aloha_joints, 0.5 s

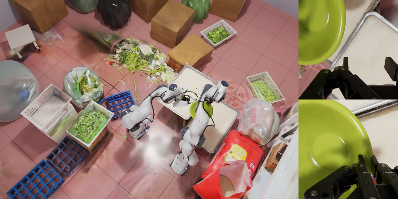R joints -26 -12 30 -81 12 64 112, 410 -193 587, -14 9 -99, 95 -26 -15, 14. L joints 4 -49 -28 -117 -30 97 -60, 282 -10 575, 31 -29 -90, -52 74 -42, 62. Camera -732 -401 2611, 36 29 -89, 64 -77 1
[0.069, -0.854, -0.486, -2.049, -0.527, 1.686, -1.039, 0.70, -0.450, -0.201, 0.519, -1.416, 0.209, 1.122, 1.957, 0.16]

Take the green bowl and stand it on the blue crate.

[0.078, -0.828, -0.499, -2.022, -0.557, 1.699, -1.075, 0.70, -0.435, -0.150, 0.551, -1.481, 0.283, 1.281, 2.135, 0.00]
